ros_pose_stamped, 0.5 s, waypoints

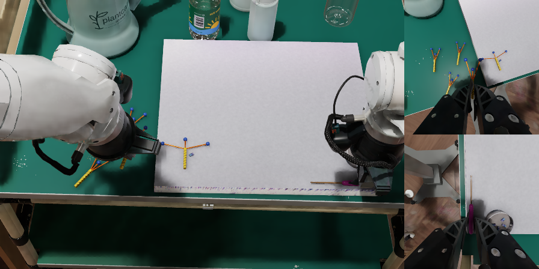R 516 -235 31, 0 0 -100, 100 2 0, 18. L 516 149 85, 27 -13 -95, -29 -96 5, 4. Camera 26 14 870, 56 1 -83, 4 -100 1
right_pose: {position: {x: 0.5160, y: -0.2348, z: 0.0309}, orientation: {x: -0.701, y: -0.713, z: 0.001, w: 0.001}}
right_gripper: {position: 0.0181}
left_pose: {position: {x: 0.5157, y: 0.1488, z: 0.0848}, orientation: {x: 0.978, y: -0.139, z: 0.146, w: 0.044}}
left_gripper: {position: 0.0038}

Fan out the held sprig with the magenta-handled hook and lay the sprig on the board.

right_pose: {position: {x: 0.5165, y: -0.2355, z: 0.0301}, orientation: {x: -0.700, y: -0.714, z: 0.000, w: 0.000}}
right_gripper: {position: 0.0000}
left_pose: {position: {x: 0.5164, y: 0.1440, z: 0.0871}, orientation: {x: 0.977, y: -0.147, z: 0.147, w: 0.054}}
left_gripper: {position: 0.0000}
